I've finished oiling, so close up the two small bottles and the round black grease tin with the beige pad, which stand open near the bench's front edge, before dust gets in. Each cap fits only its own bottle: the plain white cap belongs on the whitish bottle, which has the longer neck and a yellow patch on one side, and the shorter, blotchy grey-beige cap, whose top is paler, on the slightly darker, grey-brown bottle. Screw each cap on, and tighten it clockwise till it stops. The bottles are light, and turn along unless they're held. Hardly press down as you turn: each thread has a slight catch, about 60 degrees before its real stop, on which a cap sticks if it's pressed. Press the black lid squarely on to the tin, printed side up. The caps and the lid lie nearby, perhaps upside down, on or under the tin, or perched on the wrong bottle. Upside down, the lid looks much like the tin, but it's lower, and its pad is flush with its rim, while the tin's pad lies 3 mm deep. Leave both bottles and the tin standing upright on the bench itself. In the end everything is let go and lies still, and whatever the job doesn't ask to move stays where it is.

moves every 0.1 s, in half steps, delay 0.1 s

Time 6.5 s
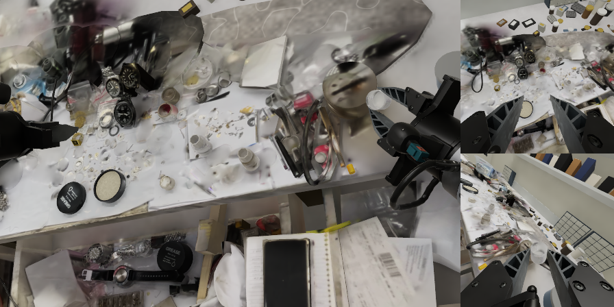C557 R485647331445526579555440558025e560573245 L374634336518588544595497469043e327575239

R384488506568464435500 L556480502471516504500e524376590
R384490504571466439500 L558478502469518504500e539362596
R384492504573466440500 L554474504467518505500e557350599
R382494504575470440500 L548472505467518507500e573344597
R382492506577472440500 L541470508470516510500e590348591
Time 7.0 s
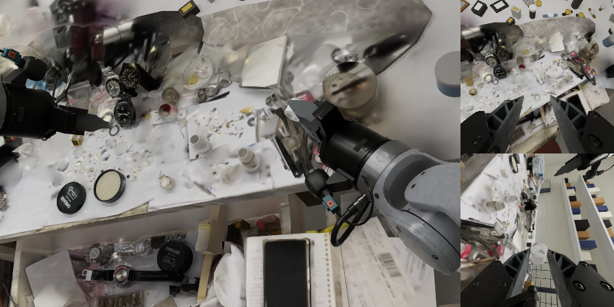C557 R458645333433513573490401509025e551580261 L391633334525594522589486456043e334558256

R380492503579476440500 L535470511474514511500e604366581
R382490504583478443500 L529476512478512511500
R379490501584478445500e401506585 L531488510479512507500
R378490503586480445500e383494585 L535496507479512505500e612448552
R385490502584484451500 L525510508485508506500e595472542
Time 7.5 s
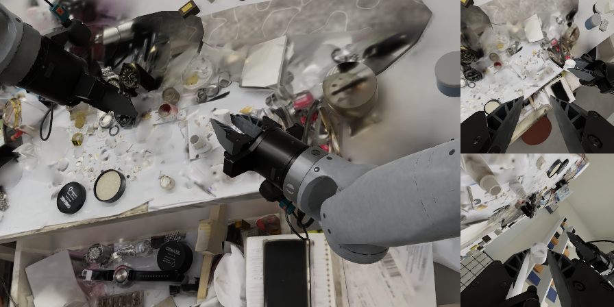C557 R431643334424500565447441439025e531584280 L406629333525597493581475447043e356535275

R385490500581486453500 L517522508489506507500
R415492500563492466500 L501524506493502505500
R434490499548492476500 L491522505
R464496499522496489500e493522495 L484506510e518482499
R490500503505500497500e516522488 L482498510e515478496
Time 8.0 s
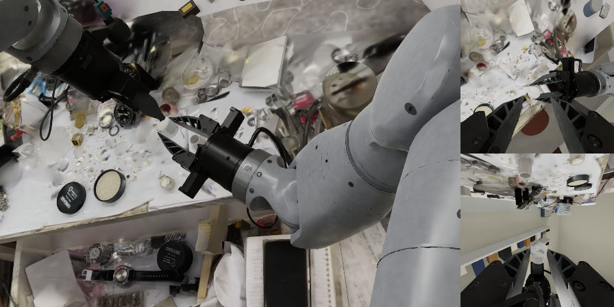C557 R410641334417491556444499417025e509584291 L413634332522596483578472445043e370535282

R509506505 L474492513506496503500
R506504503 L476492513506494501500
L476492511504494503500
L478492511
L487494508
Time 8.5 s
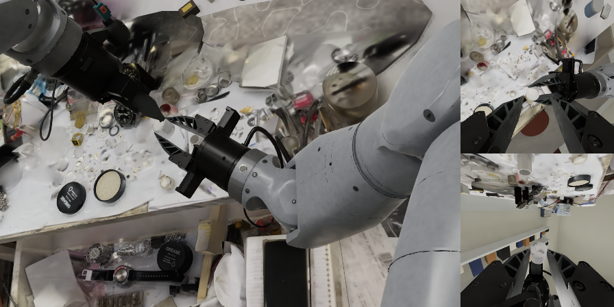C557 R410641334418492556444499417025e511586290 L412634333522596484579473445043e372533282

L493496505
L494498503
hold
hold
hold
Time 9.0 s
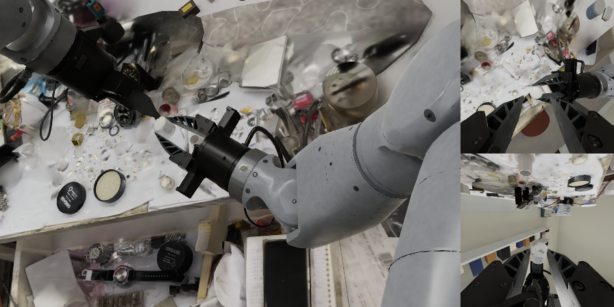C557 R410642334418492556443499418025e511586290 L411634334521597485580474446043e372532282

hold
L502508500
L504514499
L507526495
L507532495498502500500e535500511
L507534493e543498512
L501530496
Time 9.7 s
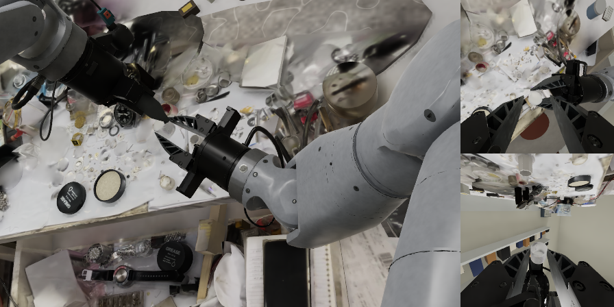C557 R410642334418492556443499418025e511586290 L412639333523596485579473446043e374533283

L502520498
L503516496
L502510498e520498505
L502506498e520496503
hold
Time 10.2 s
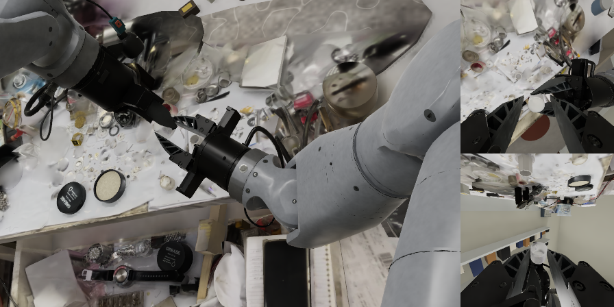C557 R410642334418492556443499418025e511586290 L413643333522596485580473446043e379534284

hold
hold
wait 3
L500500500500500498476
L500500500500500498476
L498500500498500500486
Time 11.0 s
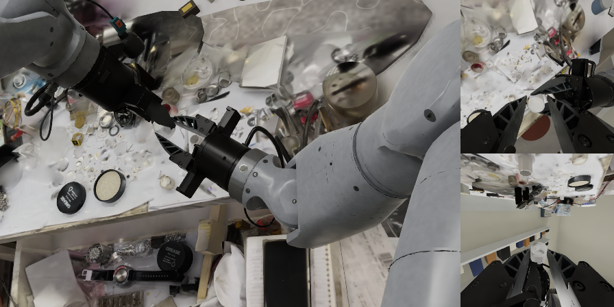C557 R410642334418492556443499418025e511586290 L413642333522596485579473445029e380533284

L500500498498500500494
L500500498500500500494
L500502498500500500494
L500500498500500500504
hold
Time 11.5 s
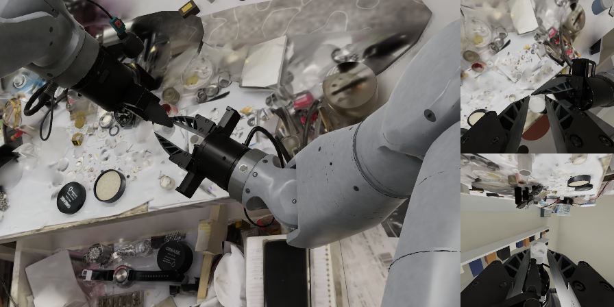C557 R410641334418492556444499417025e511586290 L413642333522596485579473445025e380533284

hold
hold
R502500500500500500521
R502500500500500500521
R500500500500500500514
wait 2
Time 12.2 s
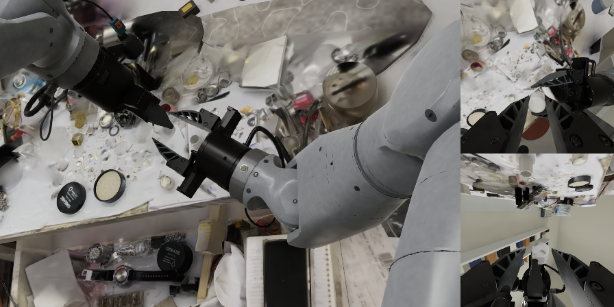C557 R410642334418492556443499418044e512586289 L413643333522596485579473445025e380533284

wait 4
R514500490
R529502480
R542506476e552516473
R542504476e561522466 Le526492502
R545508480487502508500 Le530490502
